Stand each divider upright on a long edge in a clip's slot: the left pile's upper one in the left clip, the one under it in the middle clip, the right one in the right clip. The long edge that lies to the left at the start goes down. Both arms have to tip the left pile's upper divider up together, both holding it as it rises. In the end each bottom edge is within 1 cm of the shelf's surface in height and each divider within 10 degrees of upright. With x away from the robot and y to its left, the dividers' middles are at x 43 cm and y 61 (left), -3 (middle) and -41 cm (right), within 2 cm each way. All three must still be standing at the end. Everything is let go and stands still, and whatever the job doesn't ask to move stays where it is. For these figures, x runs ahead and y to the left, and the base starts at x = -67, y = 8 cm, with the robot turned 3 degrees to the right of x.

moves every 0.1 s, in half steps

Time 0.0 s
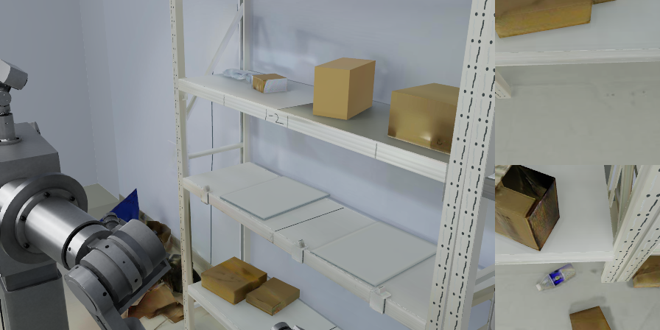C520 R570769576564565541555499416096e457735498 L410791781561569539554500416096e293738710 E500530

L504492491501500498500 B500500498
L506484483502500497500
L508482481502500497500
L509482479503500495500
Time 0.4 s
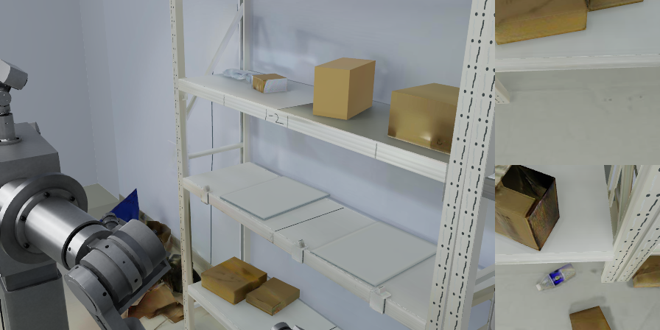C520 R570769575564565541555499416096e457735498 L411787778563567540554500416096e293738707 E500530

L509484479
L506484480500500496500
L509482479503500495500
L507484478503500495500
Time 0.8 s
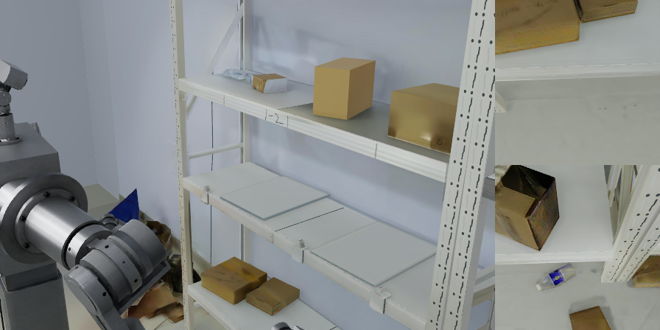C520 R570769575564565541555499416096e457735497 L413784774565564541554500416096e292738703 E500530

R493494500501500498500 L506482480
R488488500502500497500 L506482480502498497500
R487486499503500495500 L509482479503500495500
R487486499 L509484479500500496500
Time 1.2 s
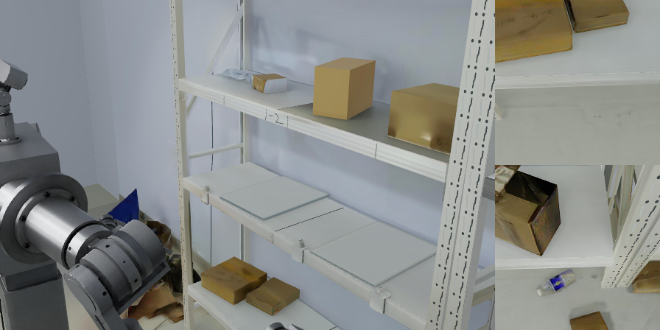C520 R568766575566563542555498416096e454736496 L414780769567561543554500416096e292738698 E500530

R484488499502500497500 L508484481502500497500
R486488500503500495500 L507482478503500495500
R484490499505500496500 L507482478
R488490500 L505488484502500497500
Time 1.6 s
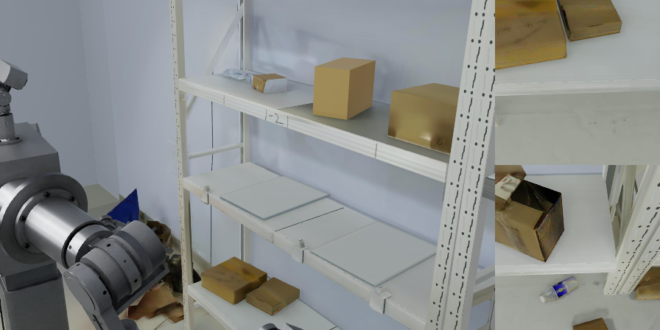C520 R565764575568559544555499416096e451736494 L416776765569558544554500416096e292738693 E500530

R489490498501500498500 L507486485
R487488499502500497500 L506486480502500497500
R486488500503500495500 L509482479502500494500
R487488499 L507484481500498496500
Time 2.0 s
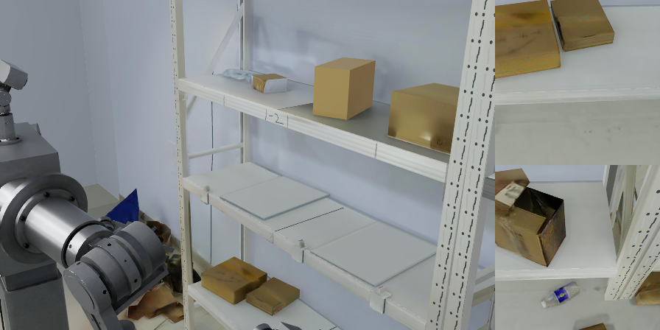C520 R562761575569557545555499416096e447737492 L418772761570555545554500416096e293738689 E500530

R485488497502500497500 L507482481502498497500
R486486500503500495500 L507482478503500495500
R486488500503500495500 L507482478
R488490500 L505488484501500498500
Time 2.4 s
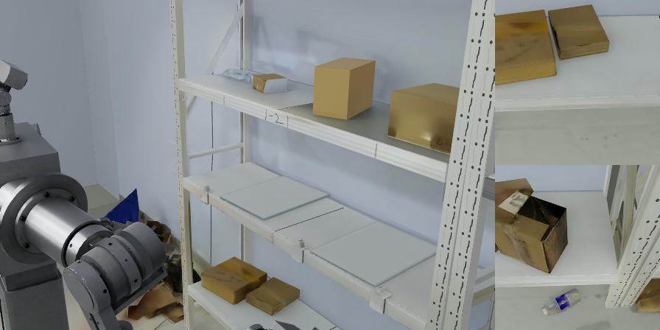C520 R560758575571553546555499416096e444737491 L419769757572552546554500416096e293737683 E500530

R488492497501500498500 L507486485502500497500
R487488499502500497500 L507484481503500495500
R486488500505502496500 L507482478
R486488500505502496500 L506484480500500496500e494498491
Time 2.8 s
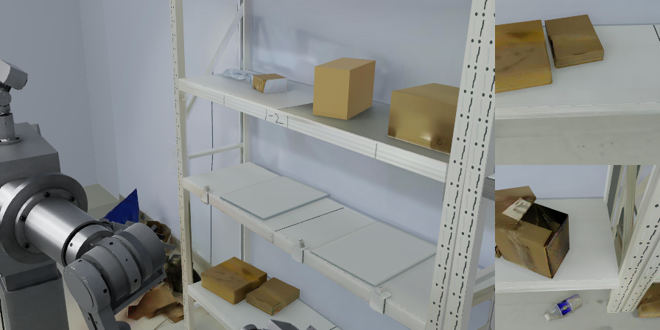C520 R557755575573550547554499416096e440738490 L421765753573549547554500416096e294736679 E500530

R484488499502500497500 L509482479502500494500e493498493
R485486497502500497500 L507484481503500495500
R487488499503500495500 L507482481
R488492500 L505488484501500498500
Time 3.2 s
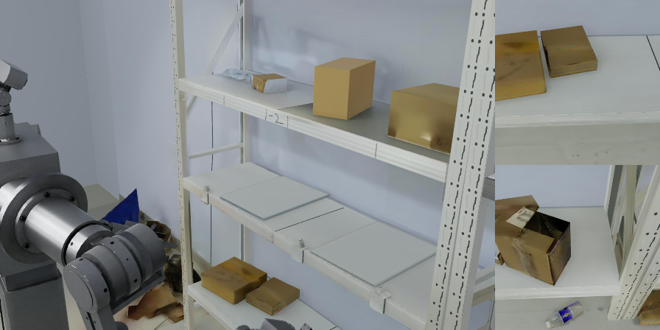C520 R554752575575547548554499416096e436738488 L422761749575546548554500416096e293736676 E500530

R488490500502500497500 L506486483502500497500
R488486500 L506484480503500495500e491498499
R484488499502500497500 L506482480e490500505
R486488500503500495500 L507484481502500497500
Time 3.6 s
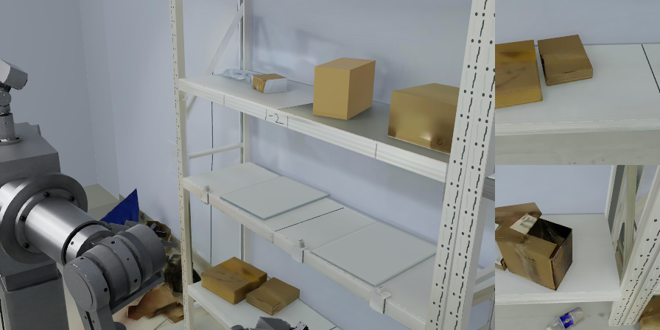C520 R551750575576543548554499416096e433738487 L424758745576542549554500416096e292735675 E500530

R484488499505500496500 L509482479503500495500
R484488499 L506484480502500497500e494498498
R487488499502500497500 L507484481500498496500e492500509
R491490499 L505486484502500497500
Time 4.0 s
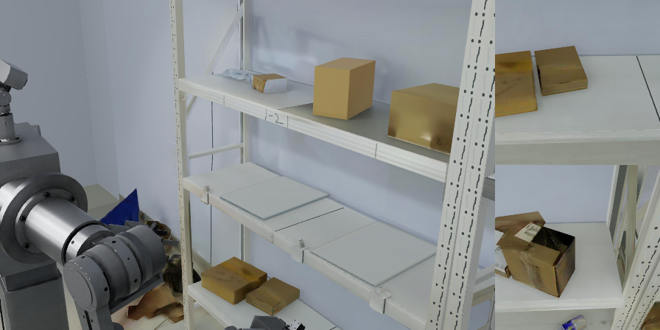C520 R548747574577540549554499416096e430738486 L425754741577539550554500416096e291735673 E500530

R488492500502500497500 L505486484502500497500
R486488500 L507484481502500497500
R484488499502500497500 L507484481502500497500e493500507
R487486499503500495500 L507482481503500495500e490502515
